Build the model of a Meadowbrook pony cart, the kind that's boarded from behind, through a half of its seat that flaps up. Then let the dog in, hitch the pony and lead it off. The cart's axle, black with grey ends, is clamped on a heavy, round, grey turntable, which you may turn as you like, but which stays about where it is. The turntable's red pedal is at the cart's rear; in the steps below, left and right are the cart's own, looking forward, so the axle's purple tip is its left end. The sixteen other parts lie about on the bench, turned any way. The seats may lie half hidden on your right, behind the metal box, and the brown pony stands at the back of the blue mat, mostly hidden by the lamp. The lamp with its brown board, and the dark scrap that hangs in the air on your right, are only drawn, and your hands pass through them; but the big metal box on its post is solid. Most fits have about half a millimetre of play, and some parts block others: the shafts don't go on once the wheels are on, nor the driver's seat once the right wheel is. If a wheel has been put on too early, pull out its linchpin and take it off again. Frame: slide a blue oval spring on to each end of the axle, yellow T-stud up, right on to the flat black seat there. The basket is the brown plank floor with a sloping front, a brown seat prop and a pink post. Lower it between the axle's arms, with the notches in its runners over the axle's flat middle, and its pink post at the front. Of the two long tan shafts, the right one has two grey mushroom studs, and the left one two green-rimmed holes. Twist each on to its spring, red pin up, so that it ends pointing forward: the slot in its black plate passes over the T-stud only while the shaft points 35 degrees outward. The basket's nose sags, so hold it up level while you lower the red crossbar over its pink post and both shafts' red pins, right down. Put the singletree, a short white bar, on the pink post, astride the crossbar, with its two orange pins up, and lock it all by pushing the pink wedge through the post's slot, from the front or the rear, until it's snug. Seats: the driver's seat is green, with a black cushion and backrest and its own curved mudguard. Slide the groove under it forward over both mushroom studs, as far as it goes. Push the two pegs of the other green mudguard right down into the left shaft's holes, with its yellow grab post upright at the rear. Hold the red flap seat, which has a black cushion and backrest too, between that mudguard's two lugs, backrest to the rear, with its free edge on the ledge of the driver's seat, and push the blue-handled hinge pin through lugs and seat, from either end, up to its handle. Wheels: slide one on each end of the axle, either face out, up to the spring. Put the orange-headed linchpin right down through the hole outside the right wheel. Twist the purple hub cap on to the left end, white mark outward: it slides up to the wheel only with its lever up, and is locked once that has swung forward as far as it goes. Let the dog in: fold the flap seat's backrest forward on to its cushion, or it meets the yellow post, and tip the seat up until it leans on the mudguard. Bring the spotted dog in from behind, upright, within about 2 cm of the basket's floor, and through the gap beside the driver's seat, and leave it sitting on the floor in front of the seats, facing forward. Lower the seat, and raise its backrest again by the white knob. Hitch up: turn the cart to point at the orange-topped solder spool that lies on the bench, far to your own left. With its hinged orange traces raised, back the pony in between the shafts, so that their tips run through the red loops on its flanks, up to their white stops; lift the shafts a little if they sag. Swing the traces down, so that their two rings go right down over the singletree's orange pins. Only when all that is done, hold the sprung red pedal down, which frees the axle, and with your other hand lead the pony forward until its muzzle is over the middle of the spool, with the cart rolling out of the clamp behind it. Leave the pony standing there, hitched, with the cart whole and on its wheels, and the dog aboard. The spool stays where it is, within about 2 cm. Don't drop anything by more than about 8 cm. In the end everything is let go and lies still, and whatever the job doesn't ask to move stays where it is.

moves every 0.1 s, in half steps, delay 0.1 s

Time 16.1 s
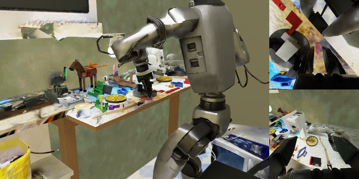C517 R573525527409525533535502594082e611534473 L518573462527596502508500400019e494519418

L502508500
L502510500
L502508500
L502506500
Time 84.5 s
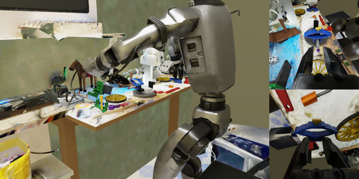C517 R558568518519597515440500580027e574494521 L495559467572549550557501418022e494519416

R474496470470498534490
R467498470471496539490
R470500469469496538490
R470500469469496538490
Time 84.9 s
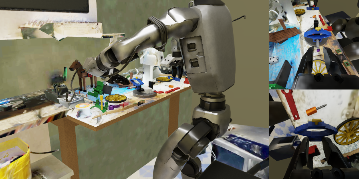C517 R554567514499600499441500580027e583491521 L495559467572549550557501418022e494519416

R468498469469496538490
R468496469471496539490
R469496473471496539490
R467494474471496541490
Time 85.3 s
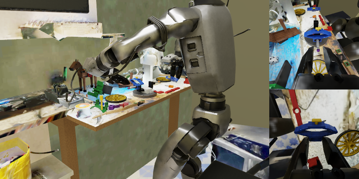C517 R551567509480597483440501580027e590491520 L495559467572549550557501418022e494519416

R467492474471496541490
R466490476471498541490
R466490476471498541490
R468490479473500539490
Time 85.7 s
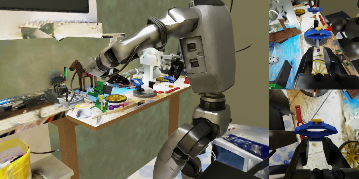C517 R546567505458584465439502579027e594494519 L495559467572549550557501418022e494519416

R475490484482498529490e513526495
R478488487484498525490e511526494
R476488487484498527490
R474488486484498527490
